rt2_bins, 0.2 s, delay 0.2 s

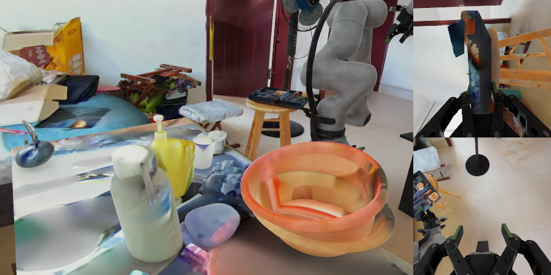R 349 -363 356, 48 0 -88, -3 -100 -1, 91. L 459 78 49, 92 39 2, 2 0 -100, 50. Camera -923 1180 564, 85 -35 -39, -37 -93 0

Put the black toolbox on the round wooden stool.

0 128 128 128 128 128 128 0 127 128 127 128 129 128 52
